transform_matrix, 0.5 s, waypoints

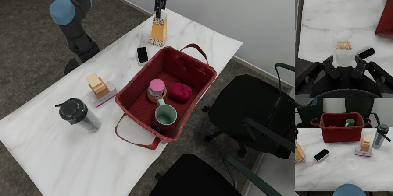R 338 358 186, 0 0 -100, 36 -93 0, 77. Camera 770 -222 603, -31 33 -89, 74 67 -1
matrix: 0.934 0.357 0.002 0.338 0.357 -0.934 0.000 0.358 0.002 0.000 -1.000 0.186; gripper: 0.077

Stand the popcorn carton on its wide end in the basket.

matrix: 0.935 0.355 0.000 0.338 0.355 -0.935 -0.001 0.358 -0.001 0.001 -1.000 0.152
